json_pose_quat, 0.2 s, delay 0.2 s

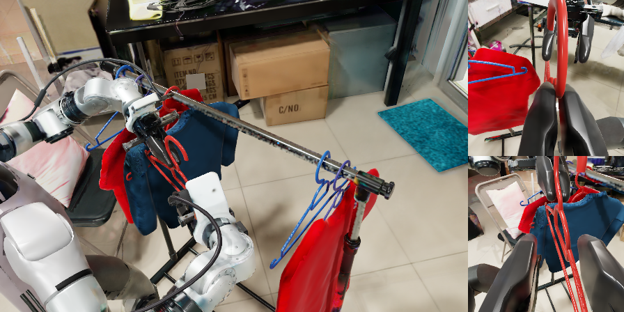R 230 -172 221, 38 91 -15, 92 -38 -2, 29. L 259 -102 243, -21 -91 -35, -97 22 0, 5. Camera -54 -559 735, 53 51 -68, 64 -77 -7
{"right": {"position": [0.230, -0.172, 0.221], "rotation": [0.368, -0.634, -0.415, -0.539], "gripper": 0.029}, "left": {"position": [0.259, -0.102, 0.243], "rotation": [0.445, 0.512, -0.643, 0.355], "gripper": 0.005}}

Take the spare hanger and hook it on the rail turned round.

{"right": {"position": [0.259, -0.195, 0.233], "rotation": [0.277, -0.696, -0.332, -0.574], "gripper": 0.042}, "left": {"position": [0.287, -0.079, 0.233], "rotation": [0.355, 0.648, -0.506, 0.445], "gripper": 0.000}}
